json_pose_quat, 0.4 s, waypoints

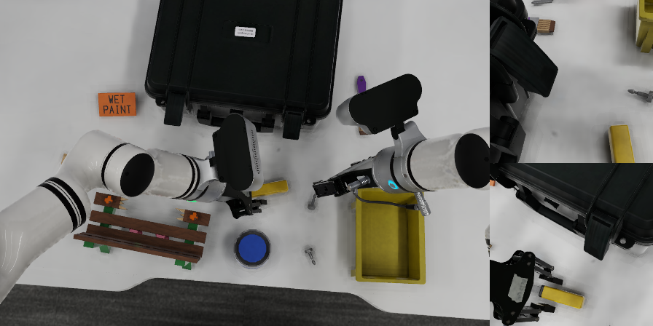R 355 -114 112, 10 32 -94, 54 -81 -22, 61. L 342 6 17, 13 -48 -87, -96 -27 0, 35. Camera 156 3 975, 23 2 -97, 10 -99 0
{"right": {"position": [0.355, -0.114, 0.112], "rotation": [0.143, -0.947, -0.272, -0.096], "gripper": 0.061}, "left": {"position": [0.342, 0.006, 0.017], "rotation": [0.156, 0.770, -0.585, 0.203], "gripper": 0.035}}

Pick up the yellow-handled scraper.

{"left": {"position": [0.343, 0.006, 0.018], "rotation": [0.156, 0.769, -0.585, 0.204], "gripper": 0.000}}
